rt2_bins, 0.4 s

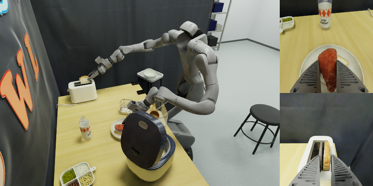R 692 -407 194, 85 -1 -53, 0 -100 0, 34. L 526 147 62, 64 -11 -76, -17 -99 0, 53. Camera 722 1017 953, -28 -78 -56, -94 34 0

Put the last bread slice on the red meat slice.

0 135 128 124 128 128 128 183 128 127 121 129 130 129 228
